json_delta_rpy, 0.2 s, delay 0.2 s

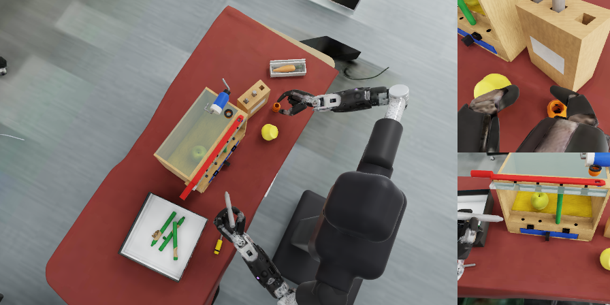R 349 -351 103, 67 46 -58, 46 -87 -17, 37, tips 19 9 142, 21 71 146, 4 36 87, -12 31 84, -31 30 83. L 358 112 234, 21 -60 77, 87 48 14, 14, tips 14 24 139, 12 63 144, 15 37 84, 30 31 80, 47 27 75. Camera 324 192 1409, 10 -21 -97, -91 -42 0

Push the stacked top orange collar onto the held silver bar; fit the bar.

{"right": {"position": {"x": 2.1, "y": 1.2, "z": -14.2}, "rotation": {"roll": -0.1, "pitch": 0.0, "yaw": -0.1}, "grip": 0.43}, "left": {"grip": 0.00}}
